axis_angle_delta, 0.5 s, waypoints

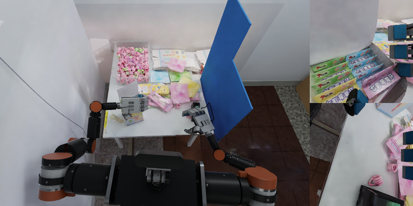R 422 -200 165, 5 37 -93, -99 14 0, 85, tips -100 -51 144, -129 -154 145, -99 -168 142, -74 -188 139. L 521 181 218, 69 25 -68, 51 -83 22, 55, tips -101 57 140, -113 138 143, -78 139 137, -47 148 130. Camera -85 13 1311, 50 2 -86, 6 -100 2

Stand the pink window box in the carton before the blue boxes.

right position: 0.0 0.0 0.0; rotation: 0.98 0.17 -0.07 0.6; gripper: 8.8; thumb: 0.0 0.0 0.0; index: 0.1 0.1 0.0; middle: 0.1 0.2 0.0; ring: 0.1 0.2 0.0
left position: 0.0 0.0 -0.1; rotation: -0.08 0.99 -0.15 0.2; gripper: 6.9; thumb: 0.0 0.1 0.0; index: -0.1 0.1 0.0; middle: -0.7 1.2 0.4; ring: -0.7 1.4 0.6
